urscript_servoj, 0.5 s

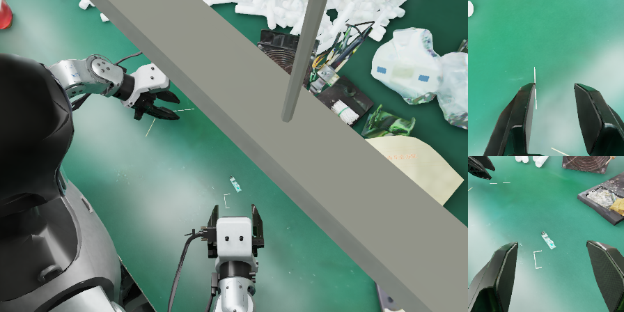R joints 4 -43 8 -36 27 20 29, 225 -75 92, 56 74 -37, 80 -60 0, 55. L joints -7 48 8 -27 -28 56 -33, 264 181 41, 57 -45 -69, -59 -81 4, 32. Camera 126 -201 722, 23 31 -92, 80 -61 0
servoj([0.0611, -0.7578, 0.1472, -0.6358, 0.4688, 0.3472, 0.5048]) # right
rq_move(84) # right
servoj([-0.1159, 0.8452, 0.1364, -0.4744, -0.4944, 0.9731, -0.5704]) # left
rq_move(154) # left

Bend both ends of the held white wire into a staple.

servoj([0.1546, -0.6400, 0.1305, -0.4584, 0.4267, -0.0130, 0.6062]) # right
rq_move(80) # right
servoj([-0.3151, 0.8800, 0.0347, -0.4234, -0.5023, 1.2356, -0.5029]) # left
